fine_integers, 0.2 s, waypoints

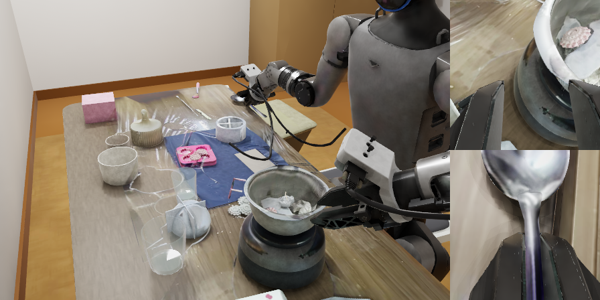R 55 -528 14, 8 -73 -68, -99 -14 4, 7. L 267 191 182, 51 -65 -56, -72 -68 13, 31. Camera 528 528 505, -31 -81 -50, -94 35 0
5521,-52826,1416,18779,-16033,7760,662,26686,19094,18242,22608,-8782,11028,3074

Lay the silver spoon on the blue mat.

5864,-52951,3591,18698,-16012,7847,0,24481,23848,19661,23376,-6981,13722,3166
